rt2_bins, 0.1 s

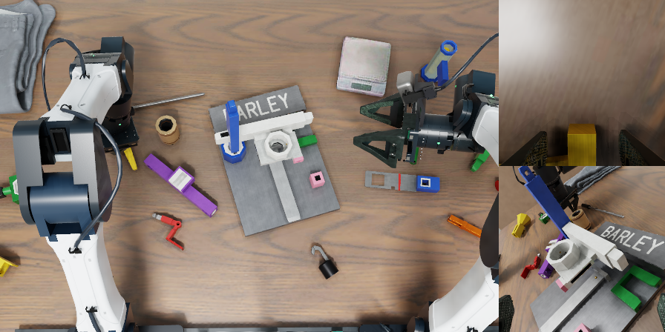R 360 -160 158, 21 95 -22, 83 -29 -48, 91. L 388 308 19, -9 25 -96, 93 36 1, 44. Camera 22 38 925, 33 0 -95, 0 -100 0

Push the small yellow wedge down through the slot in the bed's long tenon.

0 128 128 128 128 128 128 0 128 128 128 128 128 128 133
